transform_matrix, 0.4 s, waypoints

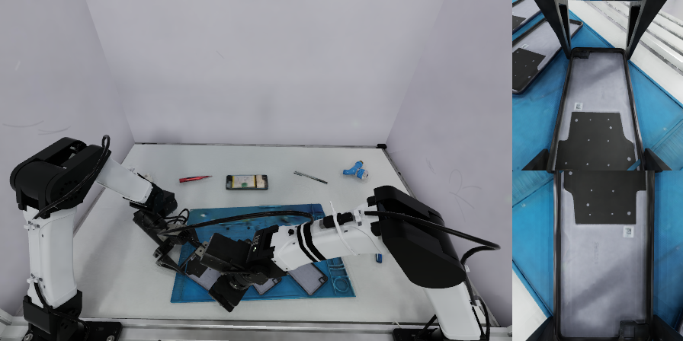R 126 74 17, 22 34 -91, 86 -51 1, 74. L 193 181 14, -44 -74 -50, -86 51 0, 74. Camera -168 5 656, 76 1 -65, 2 -100 1
right matrix: 0.465 0.858 0.217 0.126 0.786 -0.513 0.344 0.074 0.406 0.010 -0.914 0.017; gripper: 0.074
left matrix: -0.258 -0.859 -0.442 0.193 -0.432 0.511 -0.743 0.181 0.864 -0.001 -0.503 0.014; gripper: 0.074

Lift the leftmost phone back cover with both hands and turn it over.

right matrix: 0.474 0.854 0.212 0.125 0.786 -0.520 0.336 0.070 0.397 0.008 -0.918 0.050; gripper: 0.069
left matrix: -0.237 -0.859 -0.454 0.191 -0.437 0.512 -0.740 0.180 0.868 0.023 -0.496 0.048; gripper: 0.069
